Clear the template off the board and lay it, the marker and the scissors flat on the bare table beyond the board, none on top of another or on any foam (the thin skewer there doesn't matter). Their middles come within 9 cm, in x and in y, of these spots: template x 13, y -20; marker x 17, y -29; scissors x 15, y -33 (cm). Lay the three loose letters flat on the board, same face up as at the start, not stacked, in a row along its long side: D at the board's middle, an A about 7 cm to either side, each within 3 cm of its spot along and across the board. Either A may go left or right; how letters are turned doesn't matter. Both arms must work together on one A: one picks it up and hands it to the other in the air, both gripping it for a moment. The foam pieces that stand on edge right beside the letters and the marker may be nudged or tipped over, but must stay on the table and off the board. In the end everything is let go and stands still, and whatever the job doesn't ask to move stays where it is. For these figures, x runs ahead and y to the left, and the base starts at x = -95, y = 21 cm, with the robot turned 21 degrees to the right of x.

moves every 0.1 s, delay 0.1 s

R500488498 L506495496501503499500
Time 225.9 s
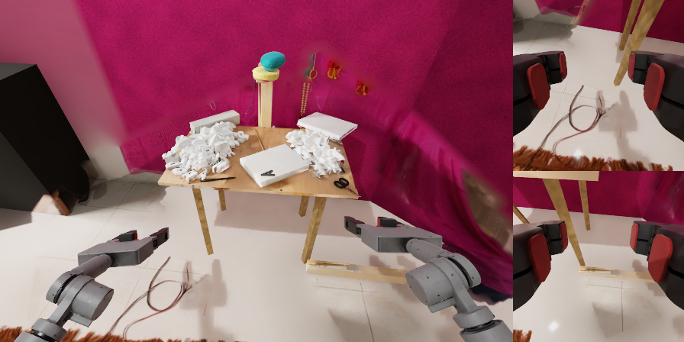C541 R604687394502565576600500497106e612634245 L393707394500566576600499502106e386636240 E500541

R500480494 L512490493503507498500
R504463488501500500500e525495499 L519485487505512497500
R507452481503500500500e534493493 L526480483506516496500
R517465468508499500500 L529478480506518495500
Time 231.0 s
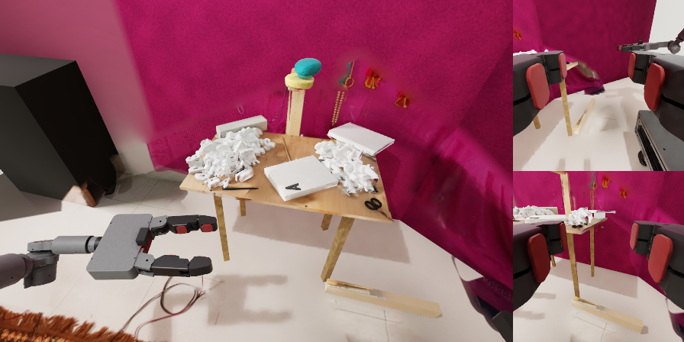C541 R661657302487508599599500513106e631599174 L471648345600501501501504400106e362607287 E500541

B520498520
B520498520
B521498520
B521498520
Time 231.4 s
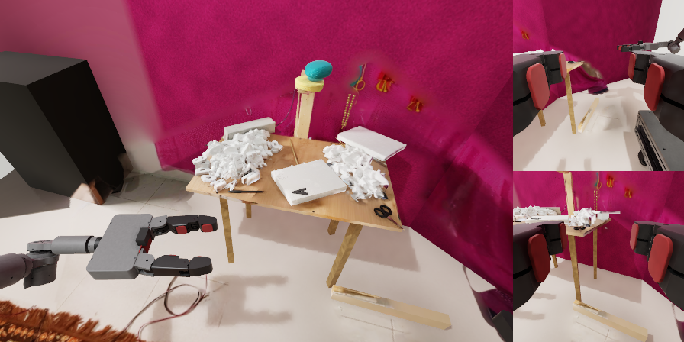C541 R657656307486508599599500515106e629598179 L466647347600501503503504400106e359605288 E500541

B521499520
B521499520
B521500520
B520500520
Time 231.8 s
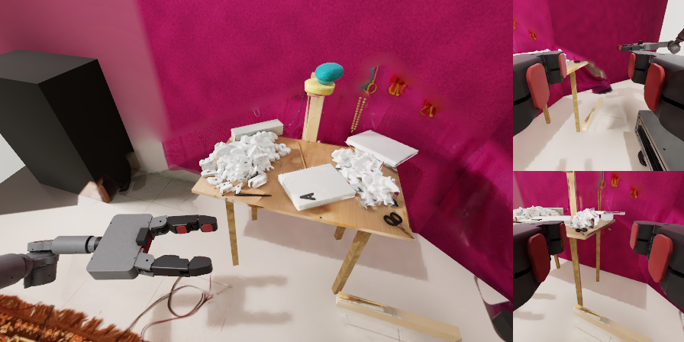C541 R662654305484508598599500516106e635597177 L470646343600501504504504400106e363604283 E500541

B520500520
B520500520
B521500520
B521500520
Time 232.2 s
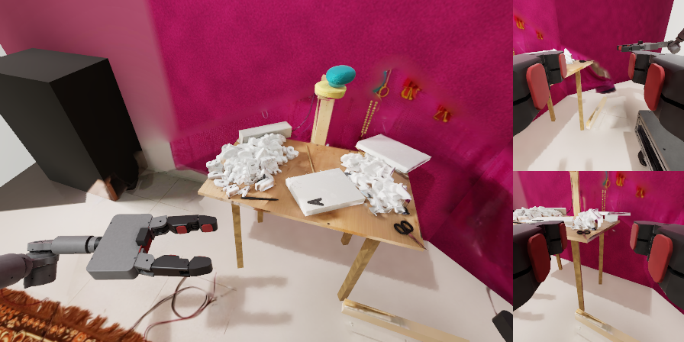C540 R654658301486508599599500514106e625600173 L463649343600501502502504400106e356608284 E500541

B521500520
B521500520
B521500520
B521499520
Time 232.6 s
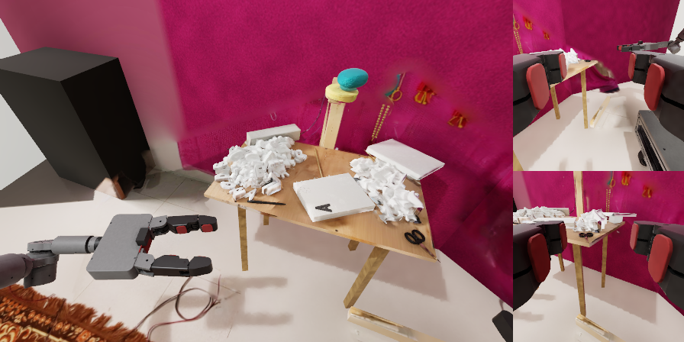C541 R655654306485508599599500515106e627596178 L464645346600501503503504400106e357603286 E500541

B521499520
B521499520
B521500520
B521500520
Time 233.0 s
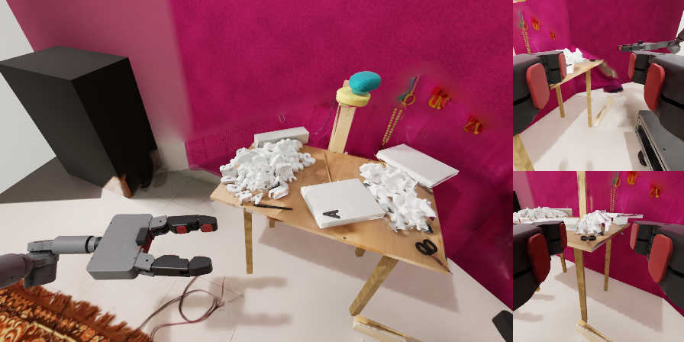C540 R658656304486508599599500514106e629598176 L468647346600501502502504400106e360606288 E500541

B521500520
B521500520
B520500520
B520500520
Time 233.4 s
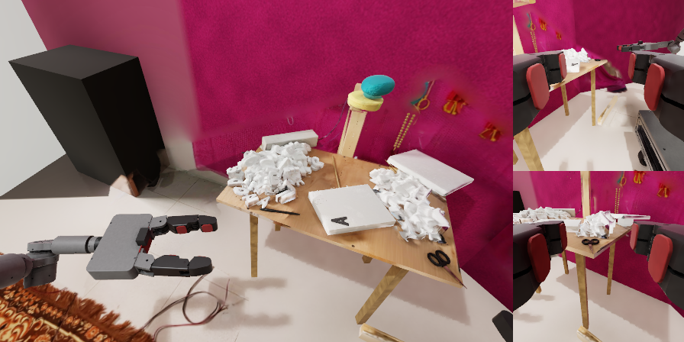C541 R660655308486508599599500514106e631597180 L469646350600501502502504400106e361605291 E500541

B520500520
B521500520
B521499520
B521499520
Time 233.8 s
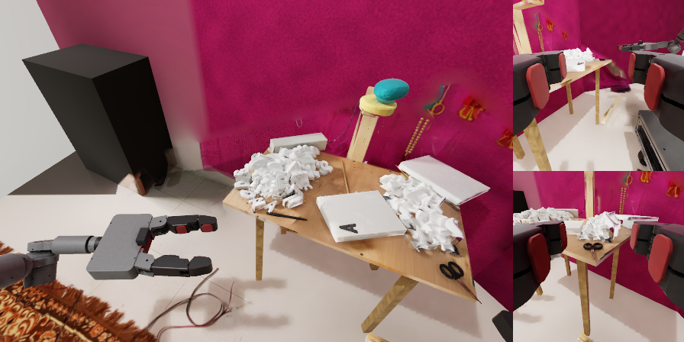C541 R656656306486508599599500514106e628598178 L466647347600501503502504400106e358606288 E500541

B521499520
B521500520
B521500520
B521500520
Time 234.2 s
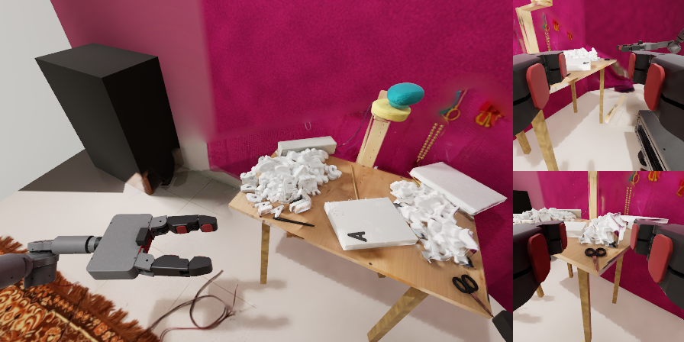C540 R660653306486508599599500514106e631596178 L468644346600501503503504400106e361603287 E500541

B521500521
B521499520
B521499520
B521499520
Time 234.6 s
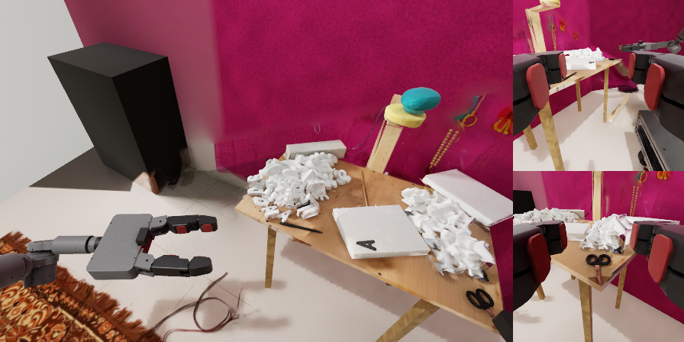C540 R657656306485508599599500515106e629598177 L466647346600501503503504400106e358605286 E500541

B521500520
B521500520
B516500515
B511500510
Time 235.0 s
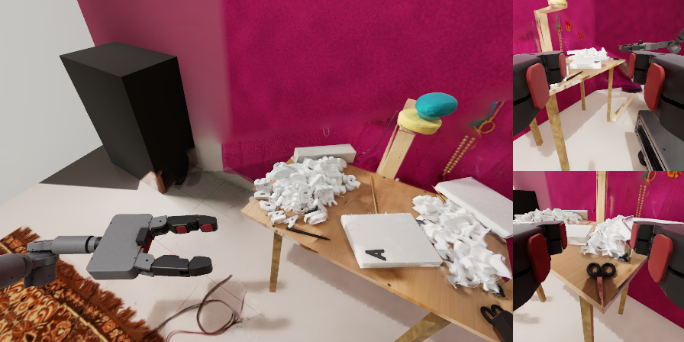C541 R658657305486508599599500514106e629599175 L467648345600501503503504400106e360606286 E500541

B506500506
hold
hold
hold
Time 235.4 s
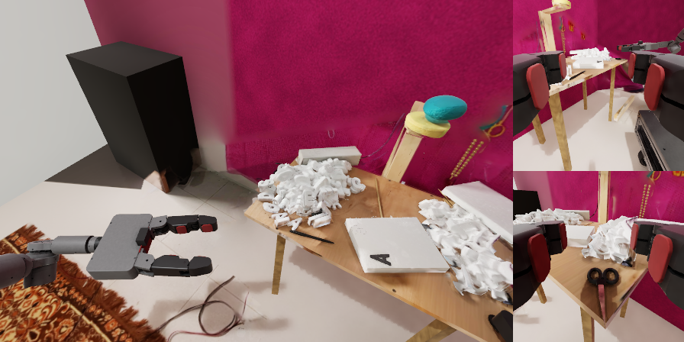C541 R658658303486508599599500514106e629600175 L467649344600501502502504400106e359607286 E500541

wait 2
R499509503
R498517506499499499500
R498521505
R499521502
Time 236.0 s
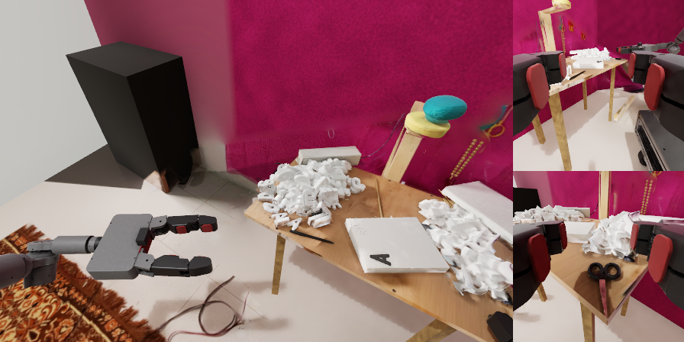C541 R658663304486509599599500514106e629603177 L467649345600501502502504400106e359607286 E500541

R500512501
R499503501
hold
hold
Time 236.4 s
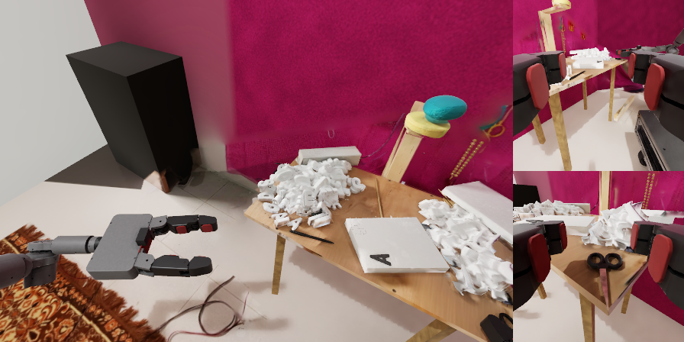C541 R657667304486510598599500514106e630606181 L467649345600501502502504400106e359607286 E500541

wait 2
R502510498
R503521496
R502520498
R500514500
R500507500
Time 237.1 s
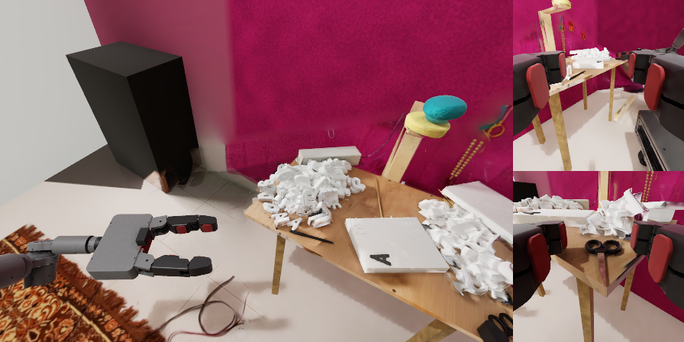C541 R658674303486509599599500514106e631610185 L467649345600501502502504400106e359607286 E500541

Re496505503
Re496503501
hold
hold
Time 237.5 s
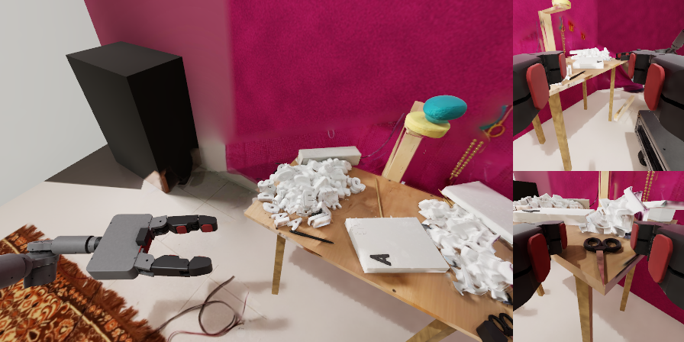C541 R659675303486510598599499515106e631612186 L467649345600501502502504400106e359607286 E500541

hold
hold
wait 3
R501501501500501500495
R501503501500501500495
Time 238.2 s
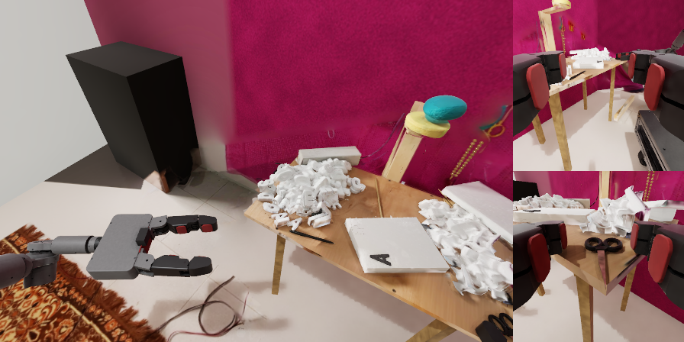C541 R658675303486510599599499514090e631612186 L467649345600501502502504400106e359607286 E500541

R501504501500500501489
R502503501501500500489
R502501501501500500489
R502500501500500500489
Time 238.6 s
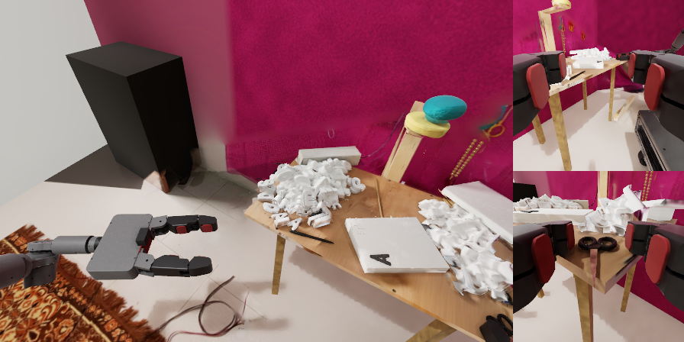C541 R659676304486508599599500514069e632613188 L467649345600501502502504400106e359607286 E500541

R502500500500500500489
R502500500500500500489
R501500500500500500489
R500500500500500500489e496503500
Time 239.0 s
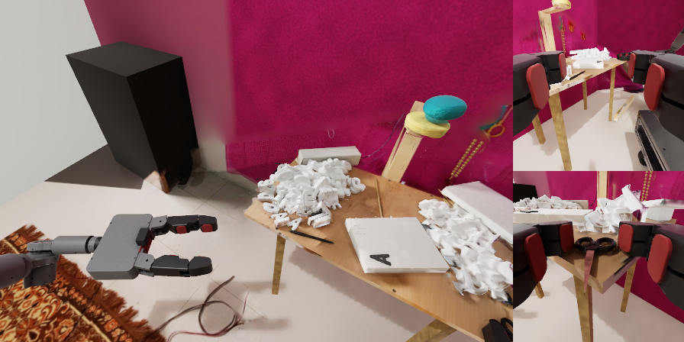C541 R659676304486508599599500514045e632614188 L467649345600501502502504400106e359607286 E500541

R500500500500500500489e496503500
R500500500500500500489
R500500500500500500495
R501500500500500500495
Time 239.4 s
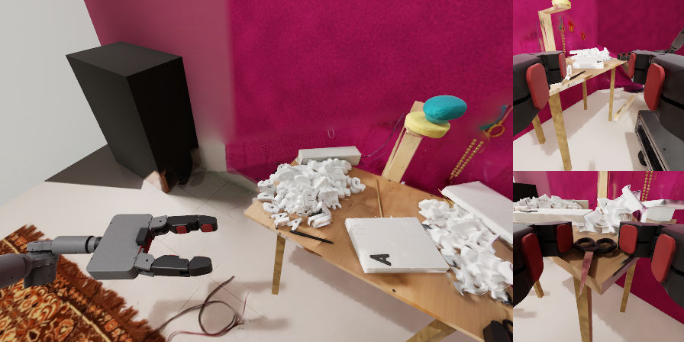C541 R660676304486508599599500514044e631614188 L467649345600501502502504400106e359607286 E500541

R500500500500500500495
R500488500500500500505
R500475500
R500457499
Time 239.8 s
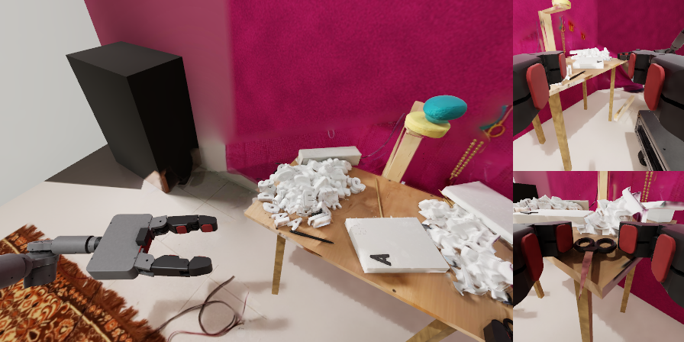C541 R659671304486508599599500514044e630610184 L467649345600501502502504400106e359607286 E500541

R500445499
R499445506499501500500
R499451514498502500500
R497471533497506500500
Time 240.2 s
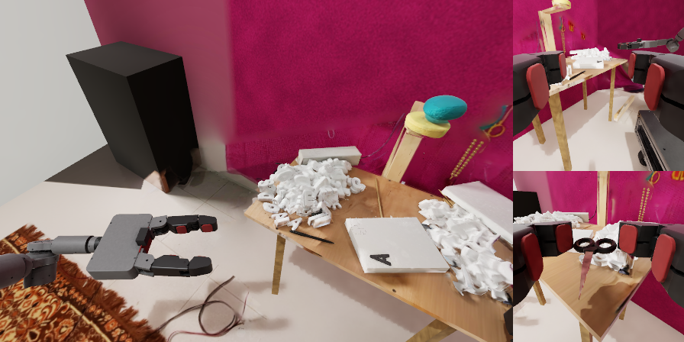C541 R659648307487509599599500513044e624600173 L467649345600501502502504400106e359607286 E500541

R494489548496509500500
R493499556496510501500
R494501558496510501500
R494501559496510500500
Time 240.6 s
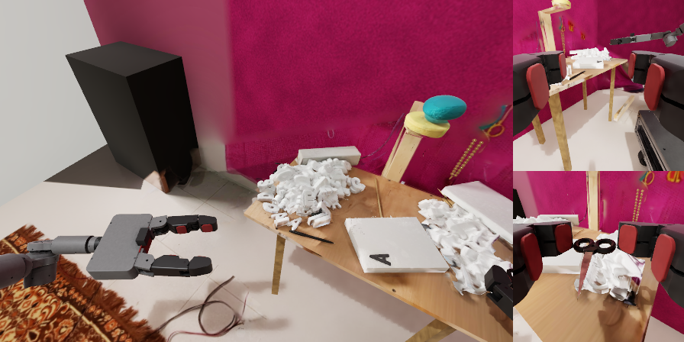C541 R656645330500514599600501500043e617601172 L467649344600501502502504400106e359607286 E500541

R493499559497509500500
R493500559497509501500
R494500559497510501500
R494499560496510500500
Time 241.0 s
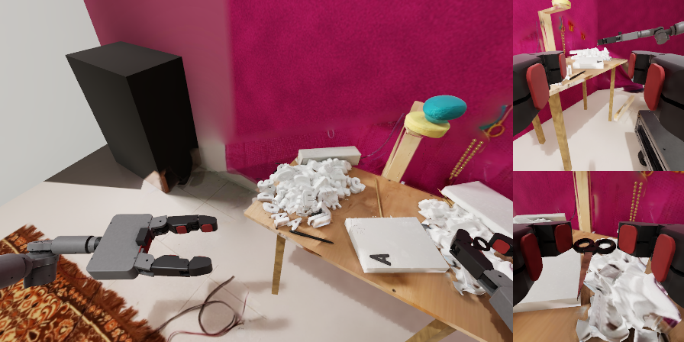C541 R652646354513519597599502486043e615614183 L467649344600501502502504400106e359607286 E500541

R494498560496510500500
R494497560497510500500
R494497560497510501500
R494496561497510501500
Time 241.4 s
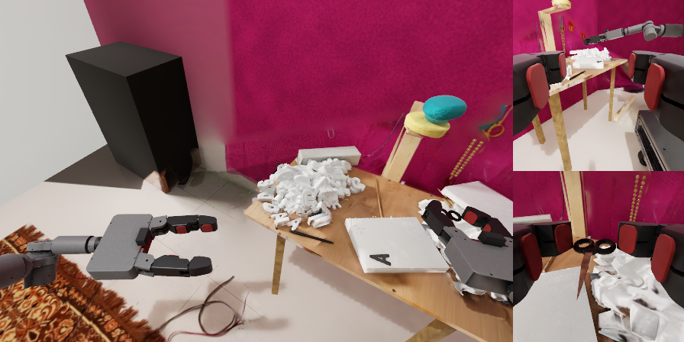C541 R648645382528525593596502470043e610631213 L467649344600501502502504400106e359607286 E500541

R495497560497510500500e471524585
R494496561498510500500e467514585
R492495561498510501500
R493494561497510501500
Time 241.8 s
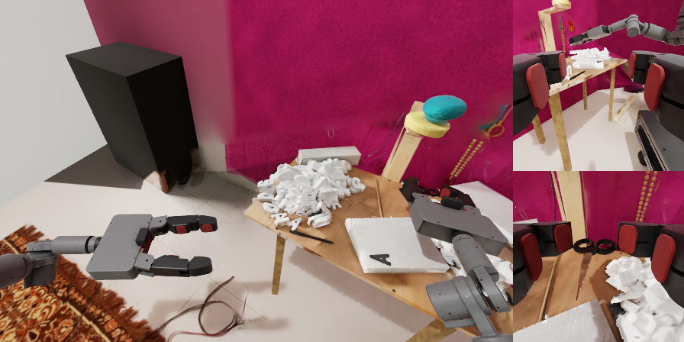C541 R645646404539529587591501459043e602636242 L467649344600501502502504400106e359607286 E500541

R493494561497510501500
R494503555498509500505e492479569
R495511549498508500500e500475559
R500533529498505500500
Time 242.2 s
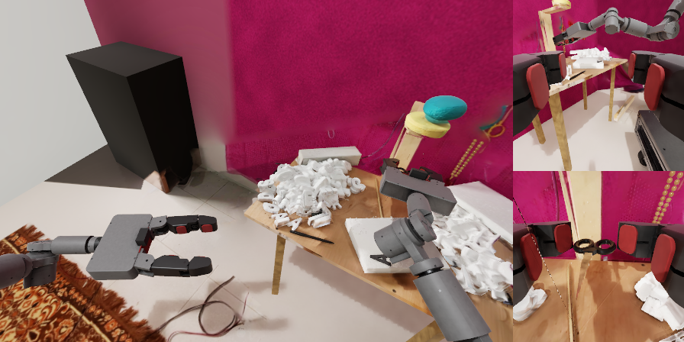C541 R639650427549534581586500448043e595631268 L467649344600501502502504400106e359607286 E500541

R501549513
R501551504
R503546500
R501530500
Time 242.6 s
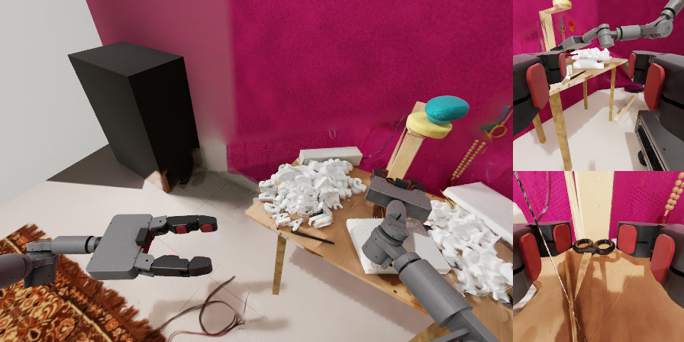C541 R640670430550535579584500446042e597628274 L467649344600501502502504400106e359607286 E500541

R501515501
R501505501e507498502
Re506499502
R502499500
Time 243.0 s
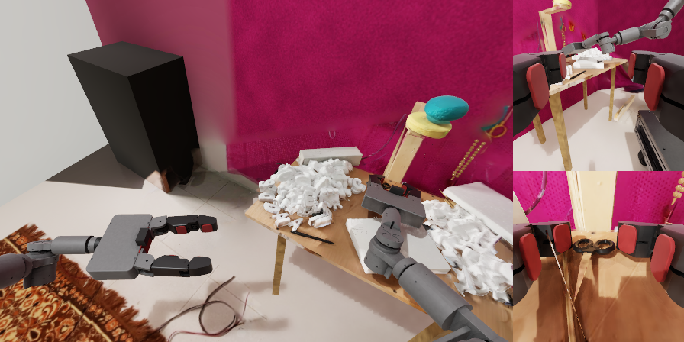C541 R639674431550534580585500447042e598628275 L467649344600501502502504400106e359607286 E500541

R502499500
hold
hold
hold
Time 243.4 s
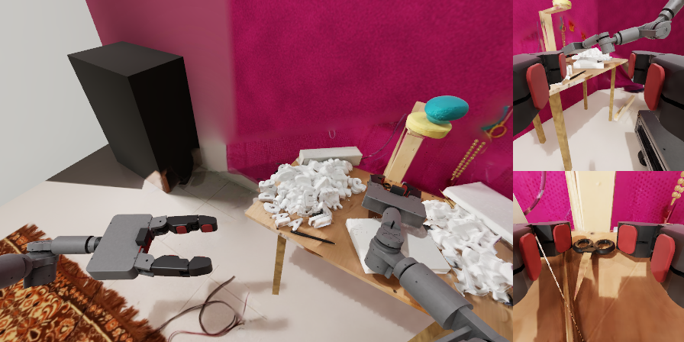C541 R640674430550534580585500447042e599628274 L467649344600501502502504400106e359607286 E500541

R500474500500500500540
R500450499500500500540
R494457491502496500540
R489477482502492501533
R484494469503487501527
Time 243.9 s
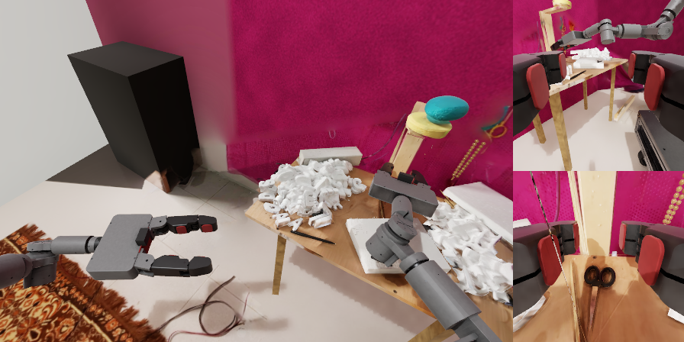C541 R637658427545533583588501452103e602631265 L467649344600501502502504400106e359607286 E500541

R481499461504484501505e535517431
R479505457503482500500e542510427
R478505458503482500500
R477502459504481500500
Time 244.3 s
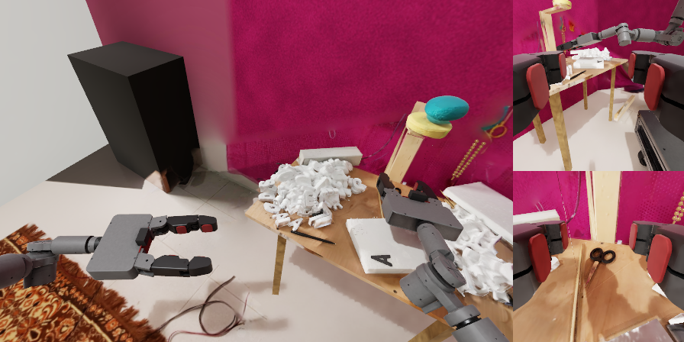C541 R630657411523527593597504475106e614635240 L467649344600501502502504400106e359607286 E500541

R477502458504481500500
R478502458504482500500
R478502458504482501500
R477501458504481501500
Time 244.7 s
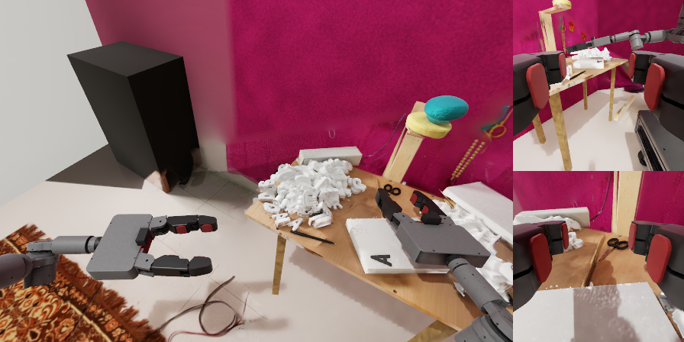C541 R620657391494521598600505505106e625630216 L467649344600501502502504400106e359607286 E500541

R477501458505481500500
R477501458505482500500
R477500458504482501500
R476499459504481501500
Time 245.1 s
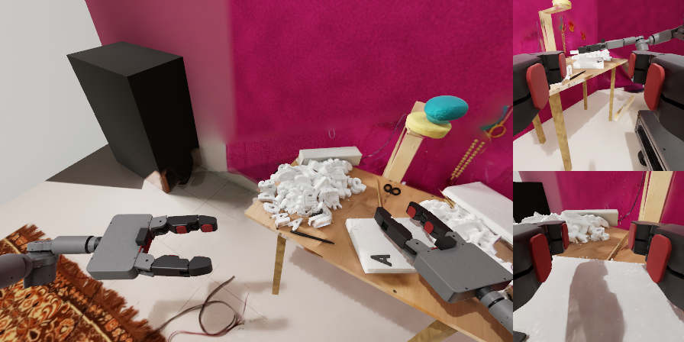C541 R611657376471515595596505528106e628626207 L467649344600501502502504400106e359607286 E500541

R478499460505482500500
R478498459505482500500
R478498459504482501500
R479499461504482501500
